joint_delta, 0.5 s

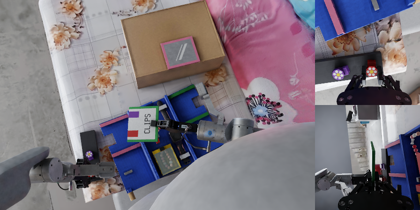R joints 2 41 -59 -90 107 9 18, 304 2 150, 47 85 -26, -9 -25 -97, 5. L joints -71 56 133 -97 -17 12 -26, 234 247 44, -7 -24 -97, -96 26 0, 21. Camera 130 51 1026, 25 -8 -96, -31 -95 0

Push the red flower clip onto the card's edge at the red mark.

R500500500500500500500495 L453531452456497494413479
